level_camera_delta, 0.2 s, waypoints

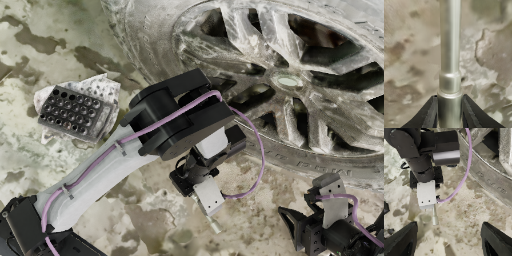R 193 797 151, -51 60 62, 86 27 44, 56. L -9 1041 245, -17 98 -13, -78 -21 -59, 21. Camera 1138, 0 93 36, 100 0 0

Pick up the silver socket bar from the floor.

R450550520536472496499 L460410490483477524479
